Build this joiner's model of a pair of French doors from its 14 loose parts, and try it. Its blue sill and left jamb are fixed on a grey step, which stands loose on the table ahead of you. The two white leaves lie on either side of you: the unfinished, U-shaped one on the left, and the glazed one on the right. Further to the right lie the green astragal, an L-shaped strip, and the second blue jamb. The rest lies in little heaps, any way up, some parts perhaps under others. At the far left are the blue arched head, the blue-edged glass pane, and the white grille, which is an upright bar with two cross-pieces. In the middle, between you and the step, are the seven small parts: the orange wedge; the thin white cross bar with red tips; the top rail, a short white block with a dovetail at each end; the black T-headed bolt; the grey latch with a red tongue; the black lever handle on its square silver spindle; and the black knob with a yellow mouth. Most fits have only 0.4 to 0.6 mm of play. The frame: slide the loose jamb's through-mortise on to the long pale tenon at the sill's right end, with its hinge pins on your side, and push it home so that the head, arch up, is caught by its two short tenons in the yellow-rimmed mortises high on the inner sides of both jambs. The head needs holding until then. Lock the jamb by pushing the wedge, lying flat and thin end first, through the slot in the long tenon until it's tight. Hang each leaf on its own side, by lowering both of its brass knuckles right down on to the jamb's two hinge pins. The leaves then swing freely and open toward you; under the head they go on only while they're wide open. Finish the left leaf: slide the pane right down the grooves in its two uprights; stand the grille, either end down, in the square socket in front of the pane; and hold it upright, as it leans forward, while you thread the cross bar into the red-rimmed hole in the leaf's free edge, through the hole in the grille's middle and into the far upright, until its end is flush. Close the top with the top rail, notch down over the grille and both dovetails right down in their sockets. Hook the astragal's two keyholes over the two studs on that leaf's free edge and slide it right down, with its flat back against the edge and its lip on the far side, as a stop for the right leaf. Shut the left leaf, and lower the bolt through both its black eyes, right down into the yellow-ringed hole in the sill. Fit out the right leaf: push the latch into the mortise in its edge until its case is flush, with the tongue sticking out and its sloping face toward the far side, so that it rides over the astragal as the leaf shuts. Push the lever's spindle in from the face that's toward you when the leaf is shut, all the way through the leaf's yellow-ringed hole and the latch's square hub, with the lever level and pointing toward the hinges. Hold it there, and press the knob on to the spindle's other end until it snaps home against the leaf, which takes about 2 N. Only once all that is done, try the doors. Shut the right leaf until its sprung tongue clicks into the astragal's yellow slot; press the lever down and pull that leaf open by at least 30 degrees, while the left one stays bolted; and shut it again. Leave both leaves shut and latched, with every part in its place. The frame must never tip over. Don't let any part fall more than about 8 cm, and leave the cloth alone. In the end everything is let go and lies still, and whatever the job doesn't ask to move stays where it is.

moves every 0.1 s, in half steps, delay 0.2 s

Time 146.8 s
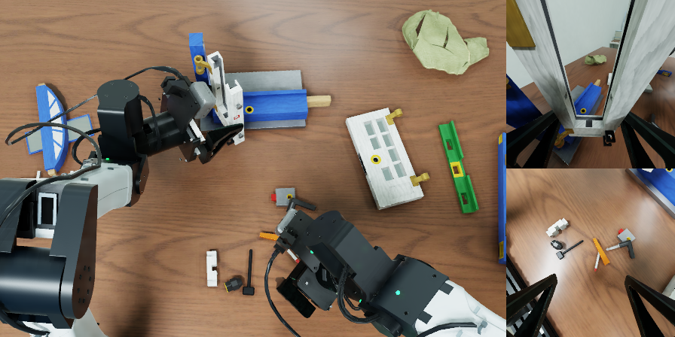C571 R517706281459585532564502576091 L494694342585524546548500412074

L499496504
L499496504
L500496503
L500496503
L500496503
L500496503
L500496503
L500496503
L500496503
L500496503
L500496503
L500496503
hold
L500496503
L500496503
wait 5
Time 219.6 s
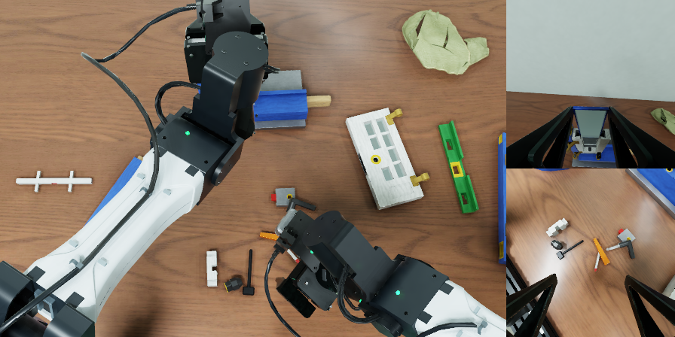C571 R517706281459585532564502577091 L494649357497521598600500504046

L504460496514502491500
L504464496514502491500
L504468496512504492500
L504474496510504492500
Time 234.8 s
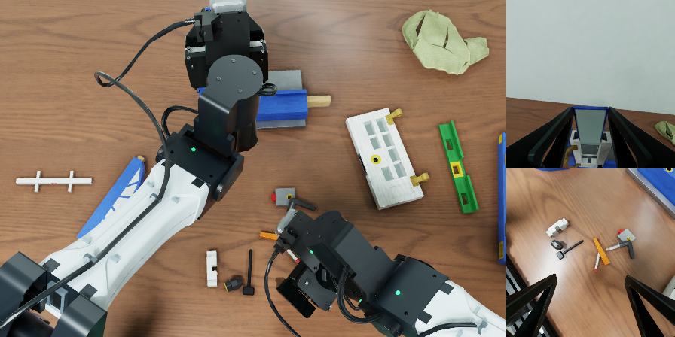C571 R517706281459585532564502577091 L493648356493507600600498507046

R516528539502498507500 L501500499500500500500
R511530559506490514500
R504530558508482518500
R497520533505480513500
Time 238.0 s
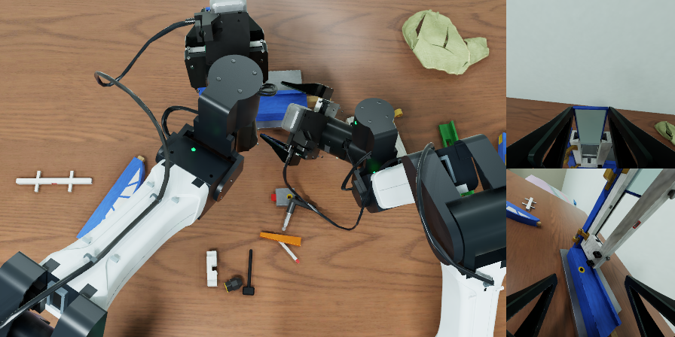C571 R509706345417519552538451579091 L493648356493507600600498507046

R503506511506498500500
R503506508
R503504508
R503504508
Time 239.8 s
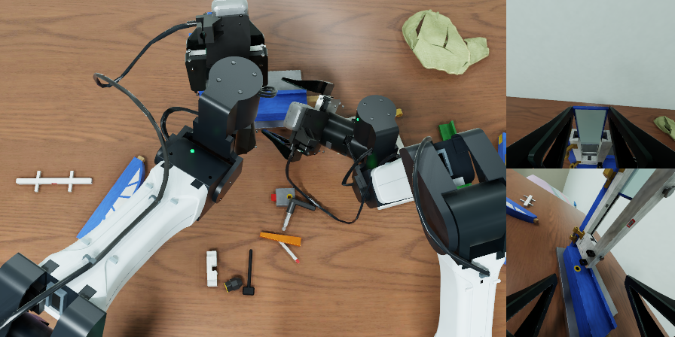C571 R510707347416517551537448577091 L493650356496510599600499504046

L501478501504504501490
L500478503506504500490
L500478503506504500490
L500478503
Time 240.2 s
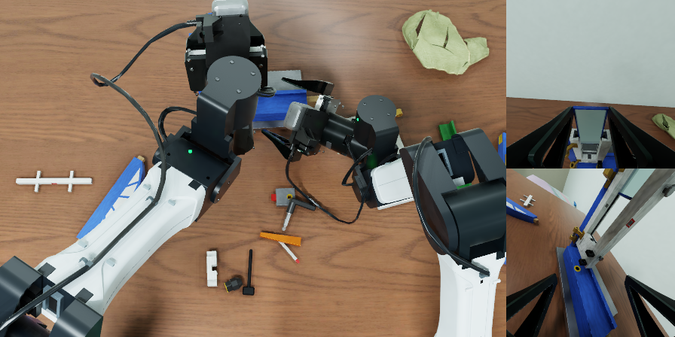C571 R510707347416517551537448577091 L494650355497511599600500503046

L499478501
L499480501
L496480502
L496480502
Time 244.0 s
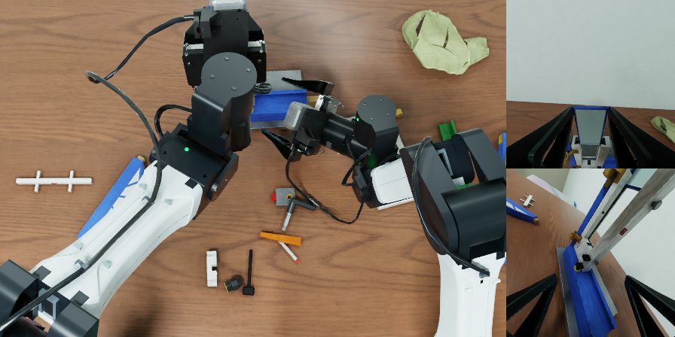C571 R510707347416517551537448577091 L493647356498508600600499502046

L501536501493500502500
L501536499493500502500
L501536499492502503500
L501534499492502503500
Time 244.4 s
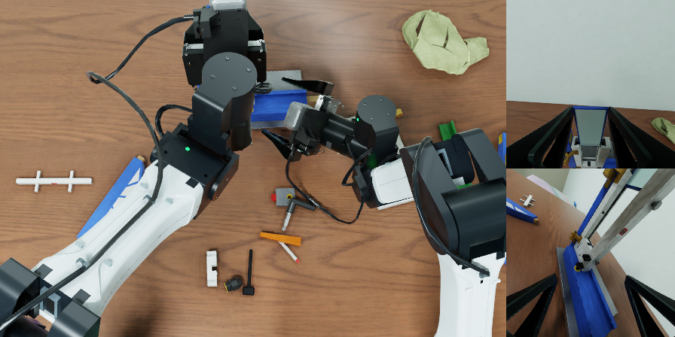C571 R510707347416517551537448577091 L493647356498508600600499502046

L501534499492502503500
L501534499492502503500
L501532499493502502500
L501532499492502503500
L501532499492502503500
L501530499492502503500
L504530498492502503500
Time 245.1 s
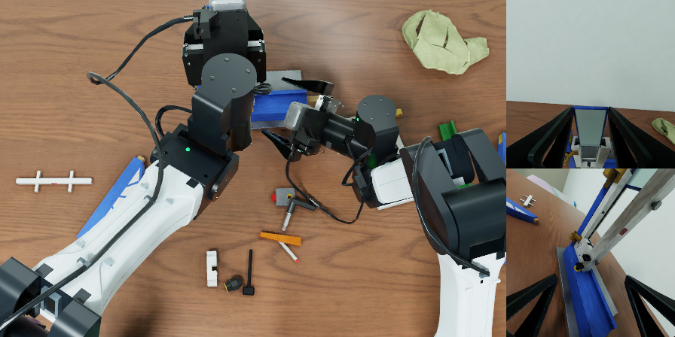C571 R510707347416517551537448577091 L493647356498507600600498502046

L506530497492502506500
L507528495493502507500
L508528497492502509500
L510530495492502509500
L511532494492502512500
L511536494492502512500
L511540494492502512500
L510540495492502509500
L504514498
L501498499
L499500499
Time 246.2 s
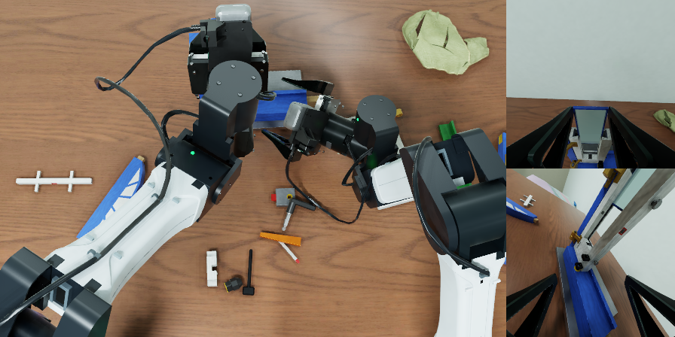C571 R510707347416517551537448577091 L494654356498512599600502501046

L499504499503500503500
L497508500
L497508500
L499510501
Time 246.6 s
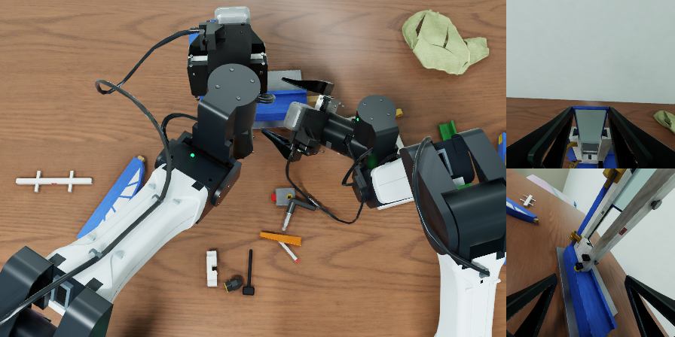C571 R510707347416517551537448577091 L494655356498510599600501502046

L500510500
L500510500
L500510500
L500510500
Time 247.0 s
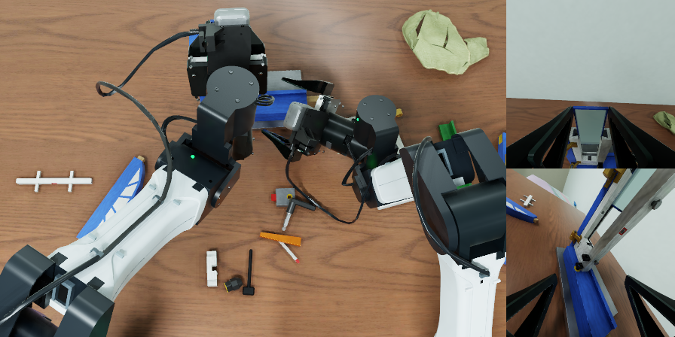C571 R510707347416517551537448577091 L494655356498509600600500502046

L500510500
L500510500
L500510500
L500508500
L499510501
L497512503497498503500
L496504504
L493500505
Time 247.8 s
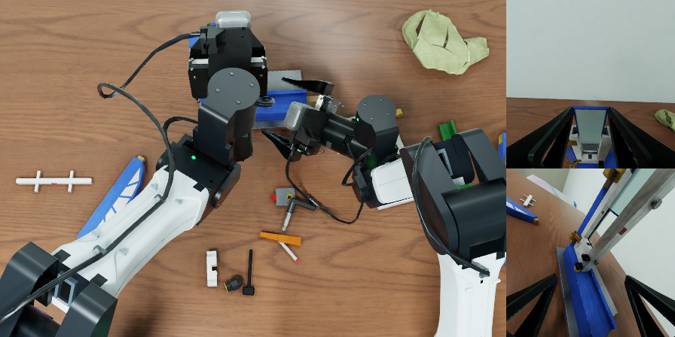C571 R510707347416517551537448577091 L494657356499511599600501501046

L494504503
L494504503
L494502503
L494500503
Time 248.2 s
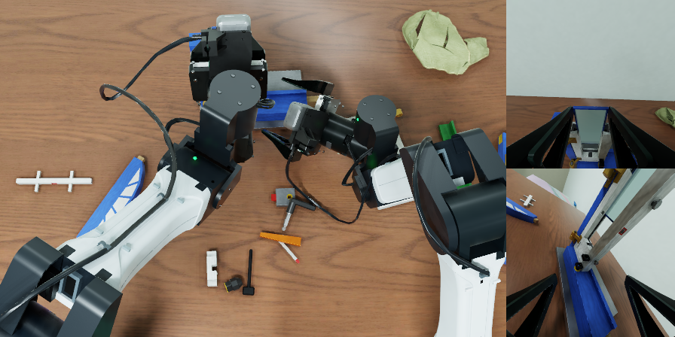C571 R510707347416517551537448577091 L494660356499512599600501501046

L496498502
L497496503
L499496501
L499496501506500500500
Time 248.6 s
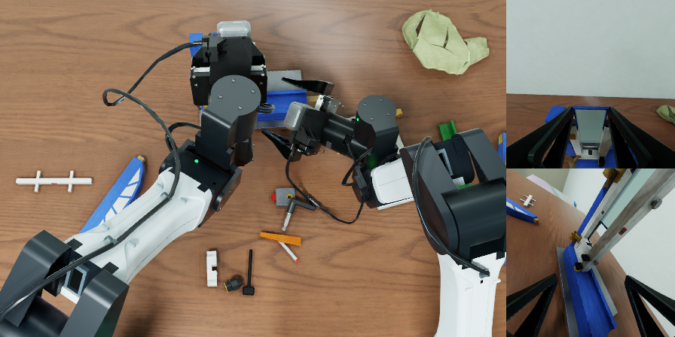C571 R510707347416517551537448577091 L494663356499513599600501501046

L499494501
L500492500
L501488501
L500490503
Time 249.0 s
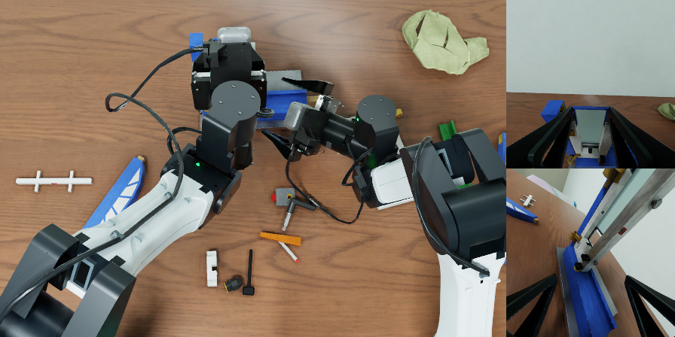C571 R510707347416517551537448577091 L494666356499513599600501501046

L499488501
L499486501
L499486501
L499486501
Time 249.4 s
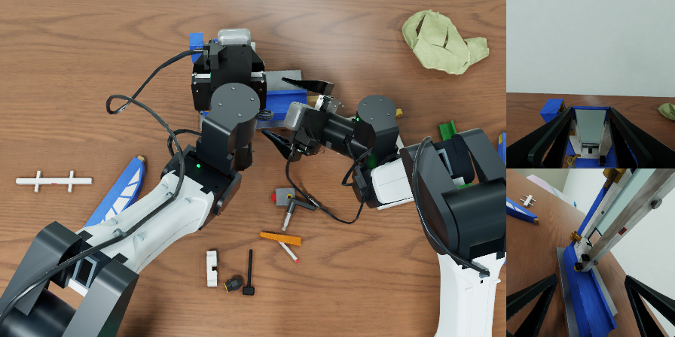C571 R510707347416517551537448577091 L494667356499512599600501501046

L499486501
L499486501
L499486501
L499486501
L499486501
L501486501
L501486501
L500488503
L500488503
L501488501
L501488501
L500488503
L500488503
L501488501
L501488501
L500490503
L500490503
L501490501
L501490501
L501490501
L501490501
L497510500496498499490
L494532497490498499490
L492548490487498502514
L491564483483498504510
L496522486492498500505
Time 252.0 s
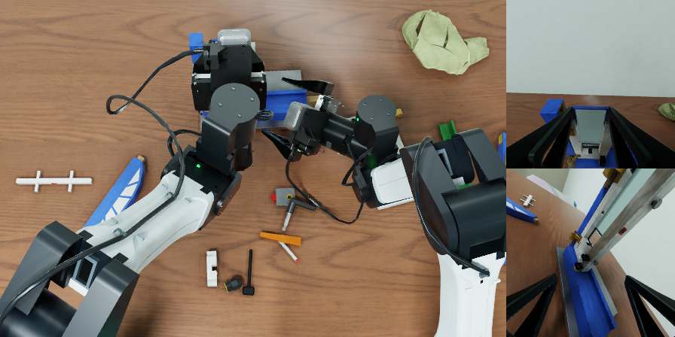C571 R510707347416517551537448577091 L494667356499512599600502501047

L498482490500498494500
L495482479500498494500
L496484466497498494500
L498484458498498493500
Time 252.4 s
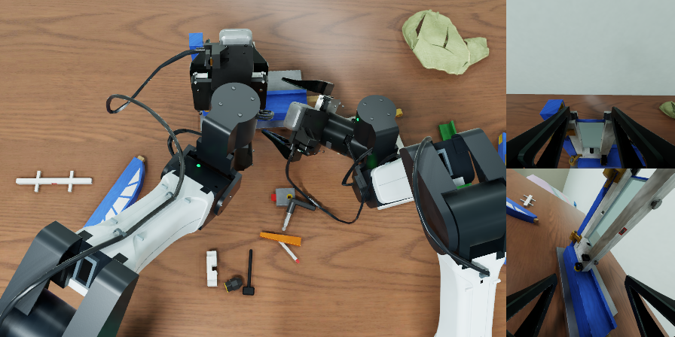C571 R510707347416517551537448577091 L494666356499512599600504501055

L499494456498498493500
L495506458497498494500
L492520461493496496500
L491524468493496496500
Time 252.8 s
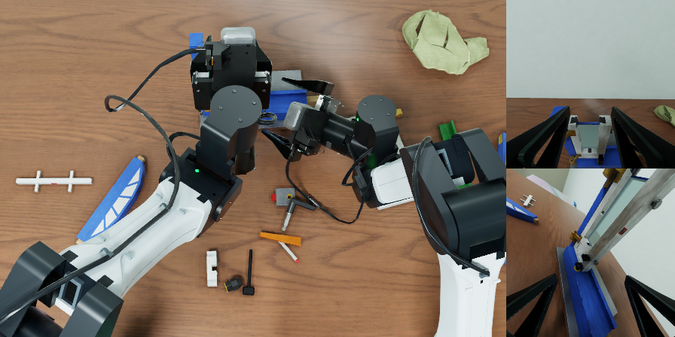C571 R510707347416517551537448577091 L495659352500509600600503500055

L491526468493496496500
L490530467491498495500
L490530464491498495500
L490528464491498495500
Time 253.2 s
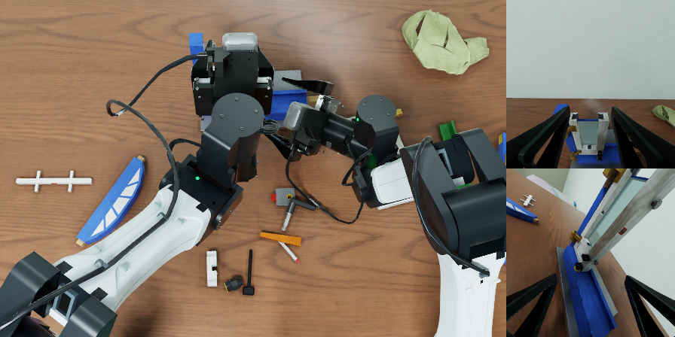C571 R510707347416517551537448577091 L496658350500508600600504500055

L490530469491496495500
L489532476491496495500
L489534479491496495500
L488534481491498495500
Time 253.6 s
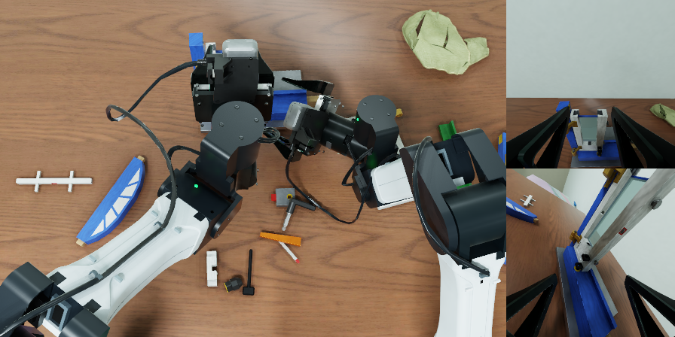C571 R510707347416517551537448577091 L496657347500507600600504500055

L491534481491498495500
L491532481491498495500
L494522486493498493500
L497512492495498493500
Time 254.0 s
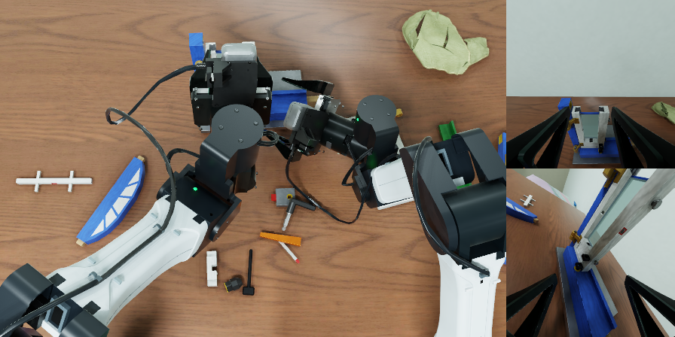C571 R510707347416517551537448577091 L495659346499509600600505500055

L498506496500498494500
L499504499
hold
hold
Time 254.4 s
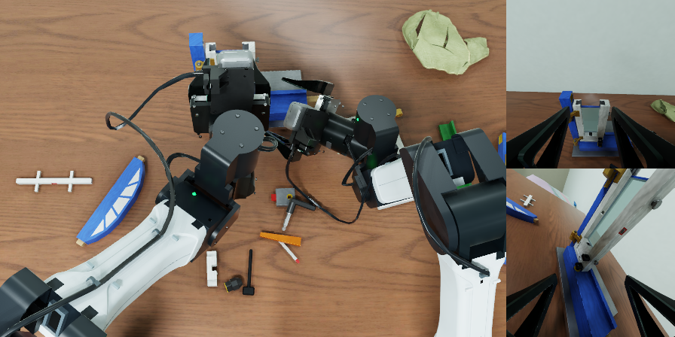C571 R510707347416517551537448577091 L494662345498511599600502501055

hold
R510494482491500498460 L496470502501500499500
R520488466484502494460 L490442502504498496500
R525476455478504491466 L480424498504496496500
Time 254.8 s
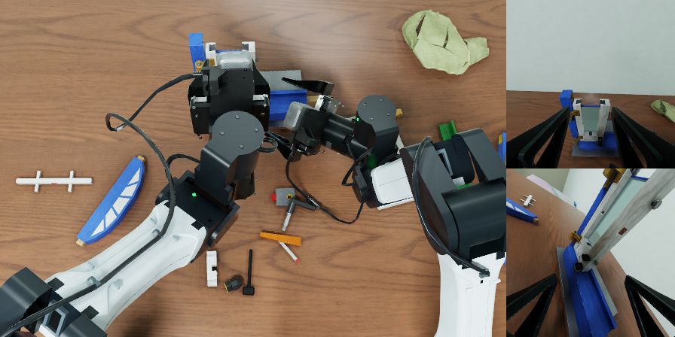C571 R510708347416518551537449578081 L494662345498512599600502501055

R522456458481504491485 L474408498505494494500
R503460455482502490493 L470418494501494496500
R490476448480500487500 L466430493501492496500
R482472457484502485500 L457472488494490500500
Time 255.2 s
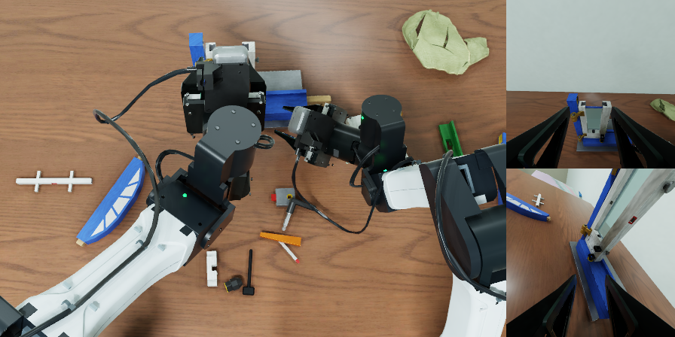C571 R513708340418532548535461585038 L492656342498515599600503502055

R477458469488502484500 L451508485489490503500
R480460471489502482500 L445520486487490505500
R485462475489504482500 L444530484487490505500
R485462475489504479500 L445532483487492505500
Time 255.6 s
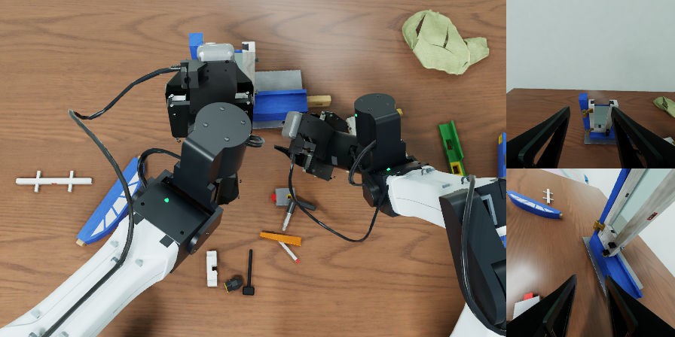C571 R512708332423548541533474591038 L487653339495520598600505504055

R483462474489502479500 L448532483487492505500
R482460475490502478500 L451532483485492505500
R483462477492502476500 L451532483485494505500
R483466474490502472500 L451532483486494504500
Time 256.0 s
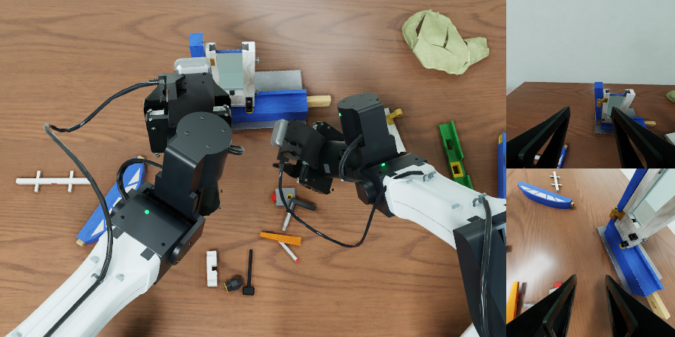C571 R512709324431565532531486594038 L479658335489526596599509509055

R484470472489500471500 L452532481486494504500
R484482472487500469500 L457534482485496505500
R487494472486500468500 L458536481485498505500
R486494471487498467500 L458538481485498505500
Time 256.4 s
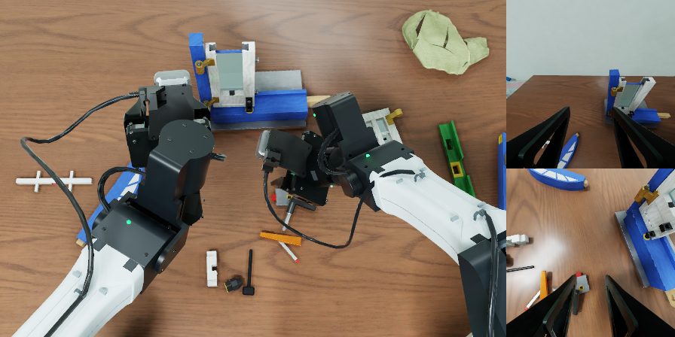C571 R511710316445581520528495596038 L471663332484533593598513512055

R486498468487498464500 L458538478483498506500
R487500469488498462500 L452542475481496507500
R489498474490498464500 L445546472479496508500
R490502475491498465500 L446544473481496507500
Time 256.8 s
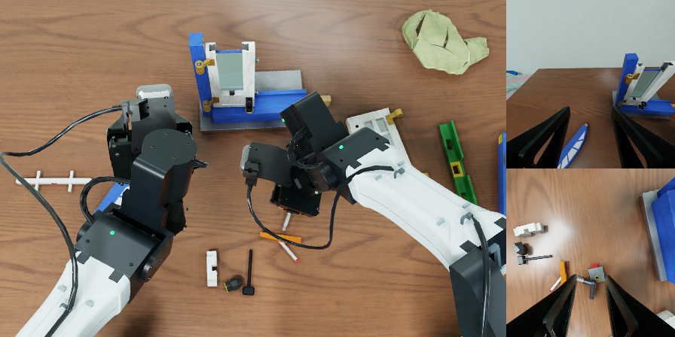C571 R510710308463593507524502597038 L464668328480539590598517514055

R492506474494498468500 L454540477482498505500
R491506483500500479500 L471526487487500505500
R491508483501500484500 L486518495490502505500
R494508483499502486500 L494512500492504503500
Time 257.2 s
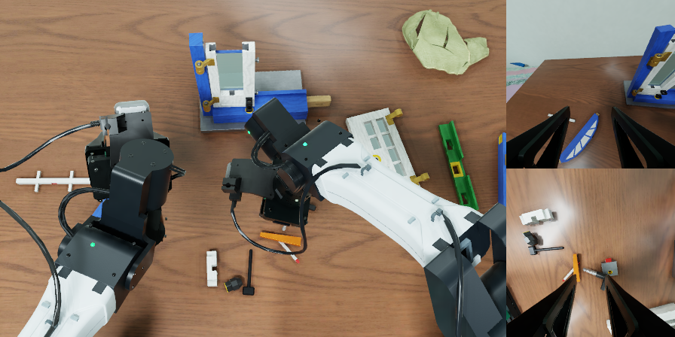C571 R509711302481598499521505598038 L456673323475546586596520517055

R492510479498500487500 L494512500492504503500
R489508479499500489500 L494510500494502503500
R491504486501500493500 L496508502494502503500
R489504488500502494500 L497508500
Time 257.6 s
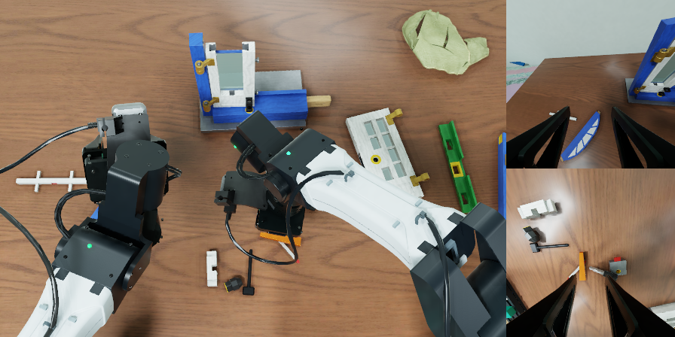C571 R509713298489599497520505598038 L455674323475547585596521516055

R492506488500502494500 L497506500
R491508483498500493500 L499504501
R492508482498500493500
R492506485
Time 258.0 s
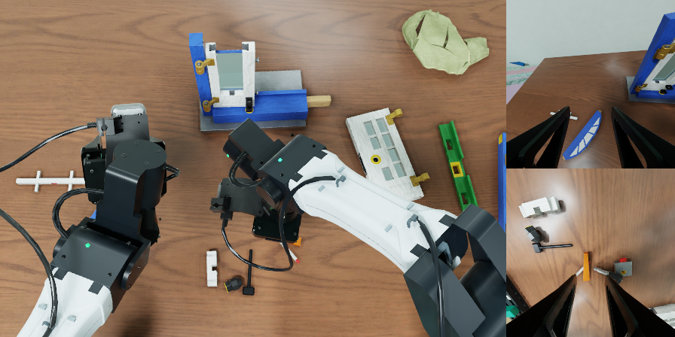C571 R509714296492600496520505598038 L455675323476548584596522515055

R494502492
R495502493
R497502494
R497502494
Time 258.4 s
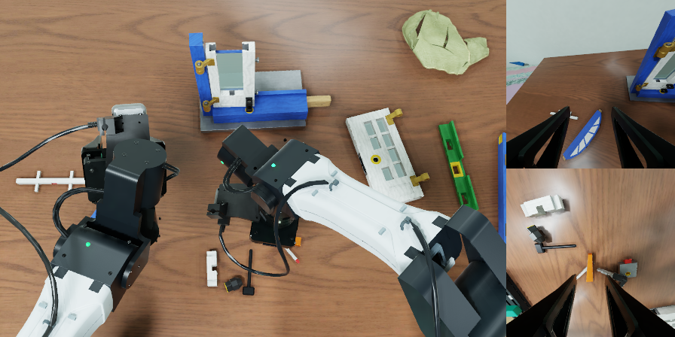C571 R508714294494600496519505598038 L455676323476549584596523515055

R497502494
R497502494
R497500497
hold
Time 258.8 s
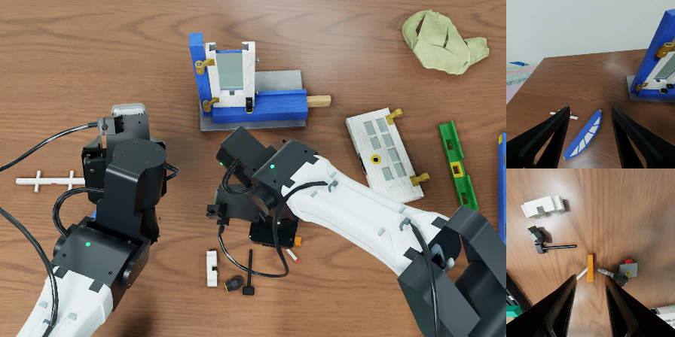C571 R508714294494600496520505598038 L455676323476549584596523515055

hold
hold
hold
hold
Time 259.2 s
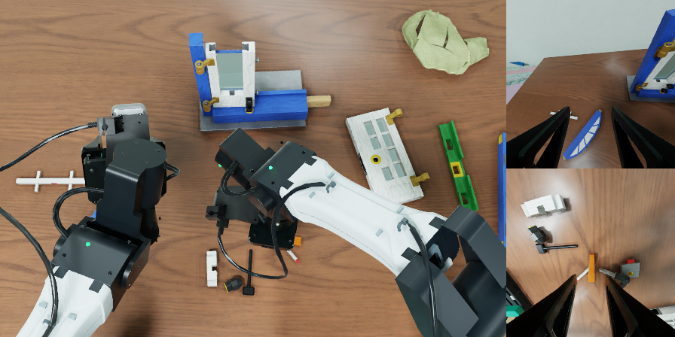C571 R508715293495600496520505598038 L455676323476549584596523515055

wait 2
R499506501
R499514501
R500524500500498500500
R503530497
R505526494500496497500
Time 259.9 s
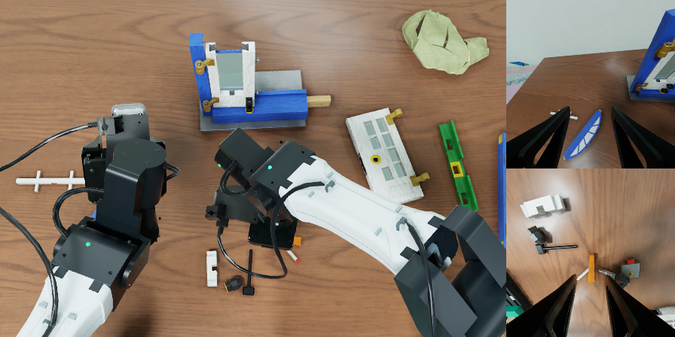C571 R507715294495600496520505598038 L455676323476549584596523515055

R511528488497496494500
R515532487496498496500
R514534488496498496500
R515530487496498496500
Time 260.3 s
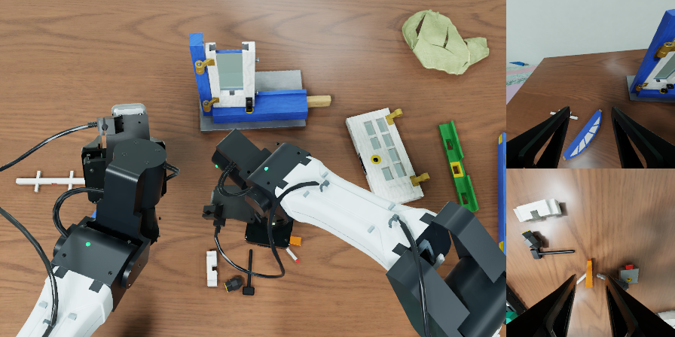C571 R506717295494600497520504598038 L455676323476549584596523515055

R515530487496498496500
R515530487496498496500
R515526487496498496500
R515522487496498496500
